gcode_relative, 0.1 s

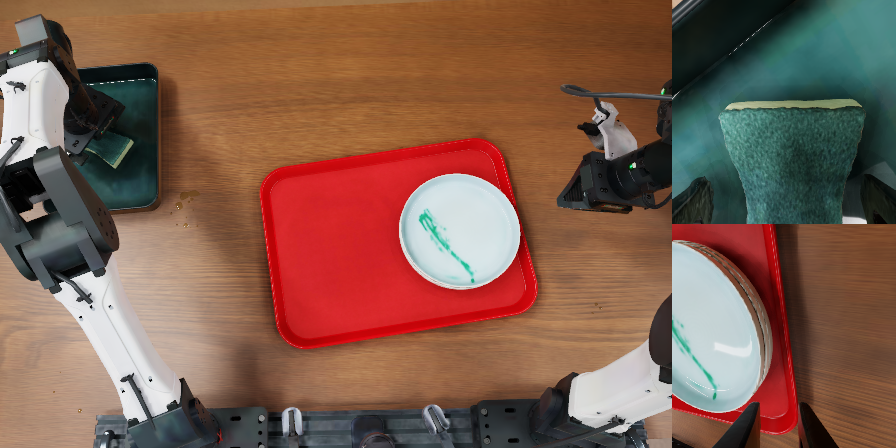R 304 -294 125, 2 39 -92, -1 -92 -39, 20. L 469 442 30, 7 14 -99, 87 -50 -1, 71. Camera 41 43 888, 30 0 -95, -3 -100 -1

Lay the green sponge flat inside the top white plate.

T1 G91 G1 X0.0 Y0.0 Z0.0 A0.0 B0.0 C0.0 S21.1
T2 G91 G1 X0.0 Y0.0 Z0.0 A0.0 B0.0 C0.0 S65.9
